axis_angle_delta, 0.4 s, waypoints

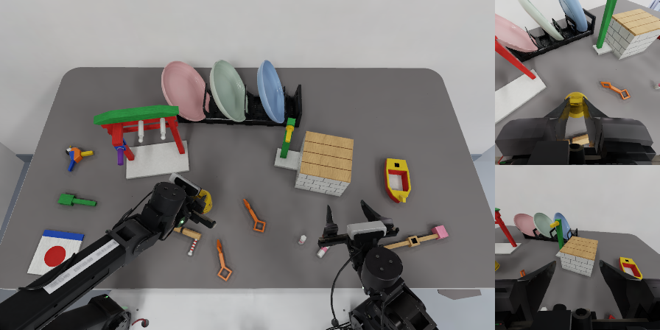R 239 -244 183, 95 13 -27, 14 -99 2, 78. L 290 107 119, 62 -37 -69, -53 -85 -2, 20. Camera -3 -9 880, 45 -1 -89, 0 -100 1

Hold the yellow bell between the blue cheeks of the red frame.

right position: 1.1 7.6 -0.7; rotation: 0.14 -0.70 0.70 9.6; gripper: 7.8
left position: 2.2 2.7 6.8; rotation: -0.03 -0.53 0.85 11.0; gripper: 0.0
